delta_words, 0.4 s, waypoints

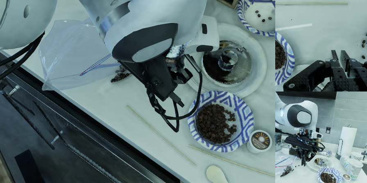R 60 755 369, -2 100 2, -71 -3 71, 14. Camera 836, 0 92 40, 100 0 0

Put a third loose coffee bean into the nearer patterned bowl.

R left 79 down 34 away 32 tipnear 1 cw 9 tipright 1 open 1
